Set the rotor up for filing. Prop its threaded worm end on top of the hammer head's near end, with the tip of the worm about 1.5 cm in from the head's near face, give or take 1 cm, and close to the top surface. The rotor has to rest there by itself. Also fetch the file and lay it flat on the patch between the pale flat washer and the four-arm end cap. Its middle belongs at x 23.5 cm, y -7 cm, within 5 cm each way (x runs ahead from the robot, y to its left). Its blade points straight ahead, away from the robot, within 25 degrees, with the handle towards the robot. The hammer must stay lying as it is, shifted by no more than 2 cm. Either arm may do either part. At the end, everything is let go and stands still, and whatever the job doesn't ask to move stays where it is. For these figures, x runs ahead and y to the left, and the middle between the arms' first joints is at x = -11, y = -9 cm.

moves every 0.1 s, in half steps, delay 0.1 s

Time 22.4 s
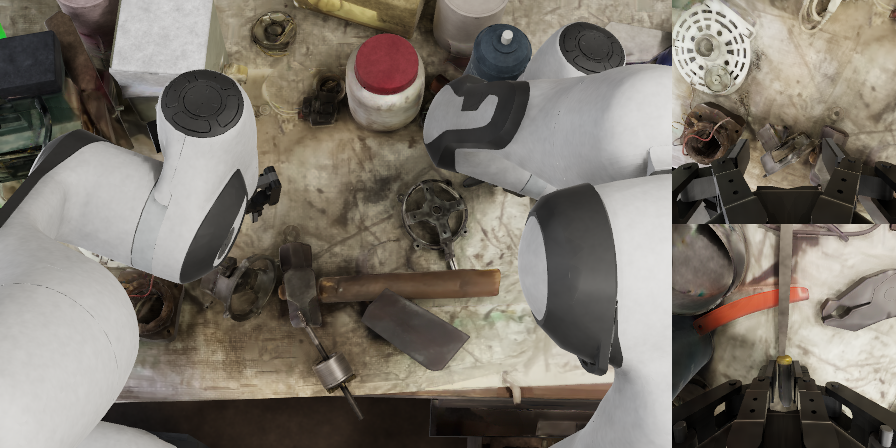C574 R550803357486599498528501404014e555653285 L458775332496600498594505535064e434647237

R455378412500486500490 L368428525502524492500
R421416372501476498490 L394436516502522494500
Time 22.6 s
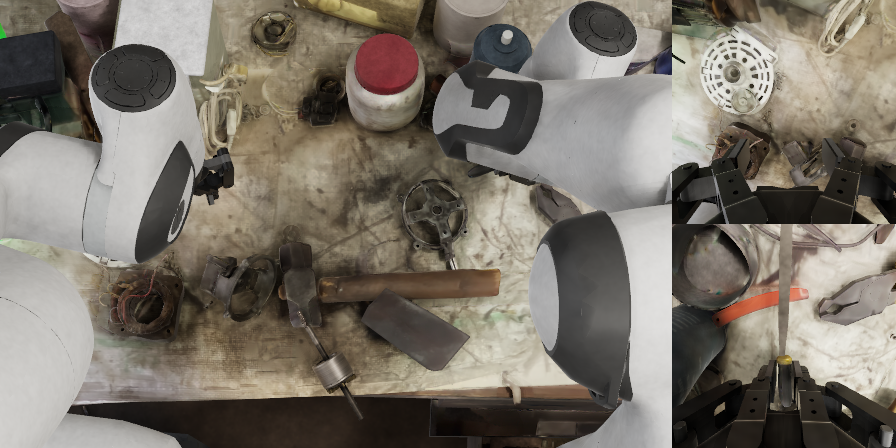C574 R549794356486599497530502405014e556650277 L447770335498600499595503531064e433648233

R399452344501468498490 L414444512502520494500
R381476355499446496490 L444456505501518496500
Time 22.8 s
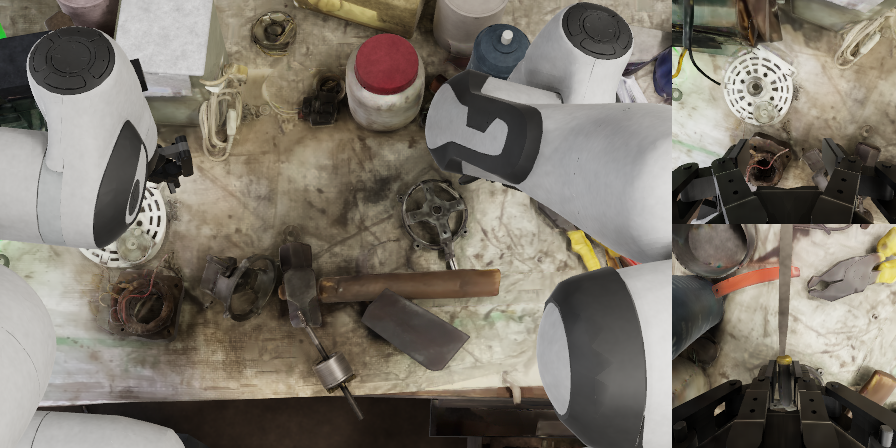C574 R544791350485599497536502407014e555648270 L440767337499600499596502528064e433648232

R371486377499428496490 L464464501501516498500
R378488423501414496490 L485474495501512498500
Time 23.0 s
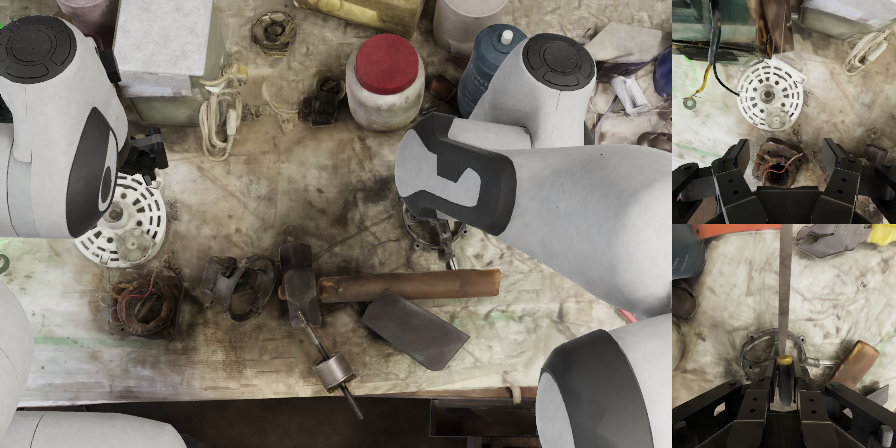C574 R531790338487599494552501415014e553646263 L434765338499600500597501526064e432649231

R386488457501406498490 L499480491501510498500
R398490484501404498490 L506482489501510498500
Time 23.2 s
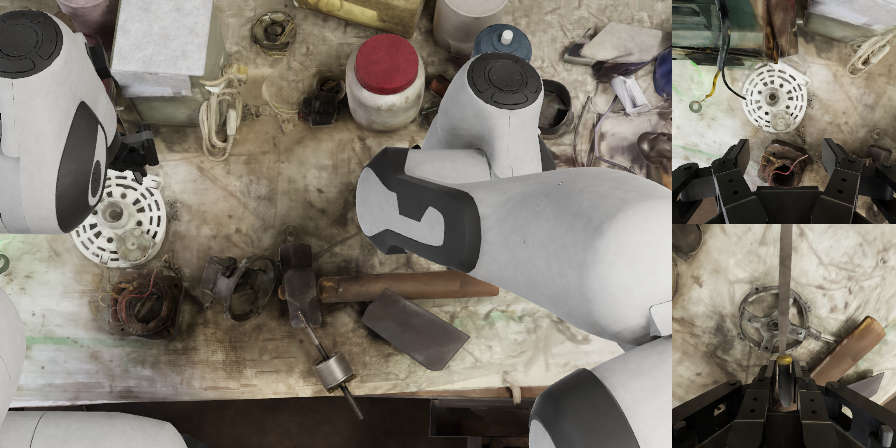C574 R521789334489599492571502430014e552646261 L433764339499600500597501525064e432649231

R403494502501402498490 L506484489501510498500
R410508513499408497490 L506484489501510498500
